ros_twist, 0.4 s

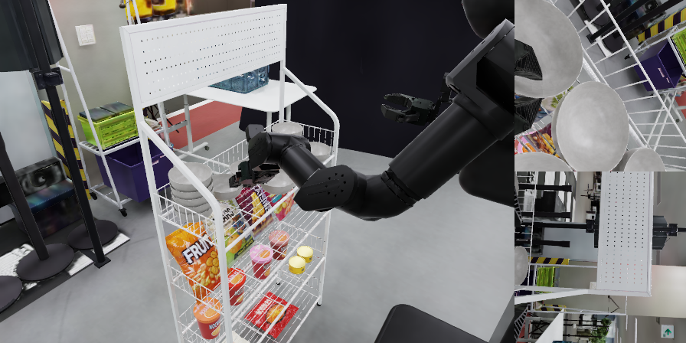R 345 -242 274, 99 10 7, 10 -99 5, 89. L 638 111 30, 65 -30 -69, -57 -80 -19, 18. Camera 7 872 643, 51 -70 -50, -81 -59 0

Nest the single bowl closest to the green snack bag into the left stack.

right_twist: {linear: {x: 0.000, y: 0.000, z: 0.000}, angular: {x: 0.00, y: 0.00, z: 0.00}}
right_gripper: {position: 0.089}
left_twist: {linear: {x: -0.016, y: -0.018, z: 0.105}, angular: {x: 0.00, y: 0.01, z: 0.01}}
left_gripper: {position: 0.000}
